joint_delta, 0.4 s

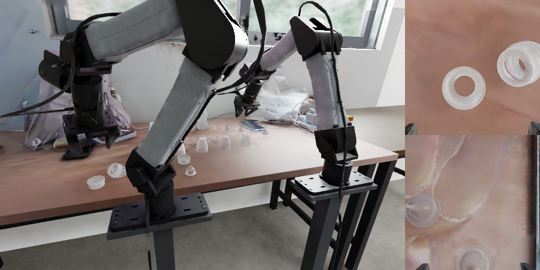R joints 6 113 83 -28 0 0, 489 -179 89, 51 5 -86, 10 -99 0, 49. L joints 54 56 42 -54 12 29, 153 382 119, 37 17 -91, 39 -92 -1, 60. Camera -369 230 324, 91 -23 -34, -24 -97 0

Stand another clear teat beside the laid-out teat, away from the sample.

R501576471544503499499 L638606522481612866501
